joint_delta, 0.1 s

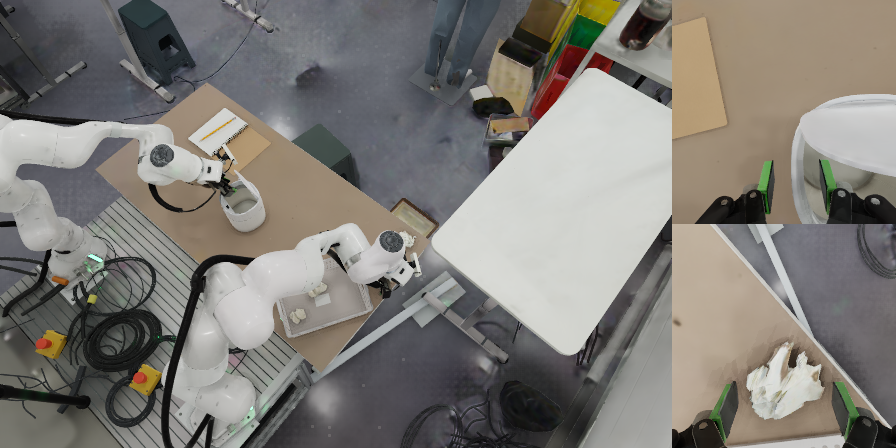R joints 16 23 -31 -111 16 130 18, 595 -559 16, -1 0 -100, -65 -76 0, 83. L joints -20 0 -18 -128 21 149 -40, 499 46 131, 40 -9 -91, -22 -97 0, 41. Camera 137 -758 1449, 33 29 -90, 64 -77 -1

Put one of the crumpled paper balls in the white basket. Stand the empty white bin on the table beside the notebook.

R497503504493505514492460 L501511502502518511487460
